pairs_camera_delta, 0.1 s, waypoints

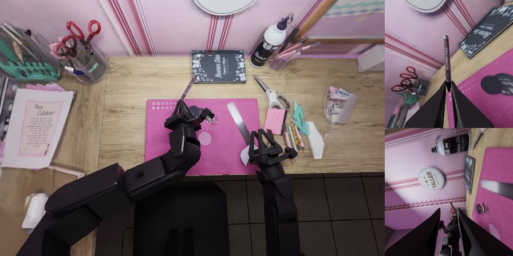R 206 18 492, -28 -95 15, -20 20 96, 33. L -37 -79 515, -12 -87 48, 64 30 71, 10. Camera 613, 2 -19 -98

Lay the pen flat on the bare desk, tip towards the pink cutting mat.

R: position x=+10 y=+0 z=+5 rotation rx=-0.5 ry=+0.7 rz=+1.6 grip=+1 | L: position x=-9 y=-19 z=+15 rotation rx=-6.6 ry=+9.3 rz=-8.6 grip=-10
